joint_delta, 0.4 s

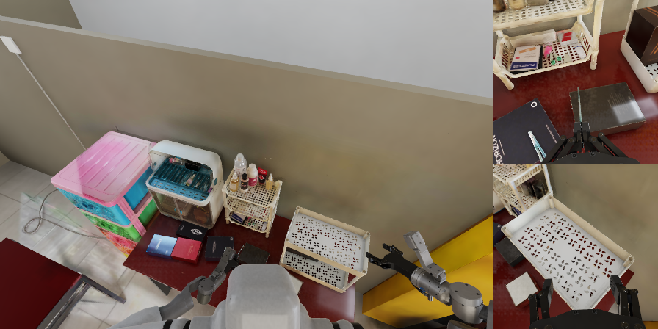R joints -67 46 105 -121 49 58 71, 263 -428 481, 74 33 -58, 41 -91 0, 72. L joints 2 58 49 -128 -47 14 27, 360 88 148, 75 -46 -48, -52 -85 1, 2. Camera -63 48 1273, 68 0 -73, 2 -100 1

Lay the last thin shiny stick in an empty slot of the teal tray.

L480609398452365510478498
